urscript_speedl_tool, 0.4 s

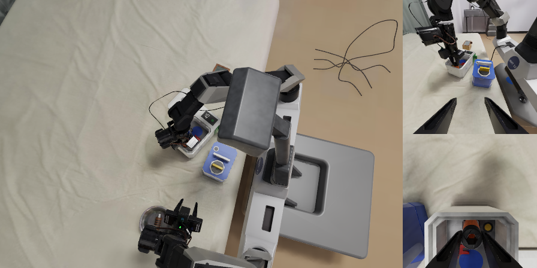R -68 968 263, 0 100 0, -76 0 65, 29. L -43 833 4, 19 70 69, 97 -1 -25, 44. Camera 1051, 0 96 29, 100 0 0

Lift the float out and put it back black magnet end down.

speedl(in_tool([0.008, -0.014, -0.158, 0.07, 0.24, -0.13]), a=5) # right
rq_move(205) # right
speedl(in_tool([0.000, 0.000, 0.000, 0.00, 0.00, 0.00]), a=5) # left
rq_move(136) # left
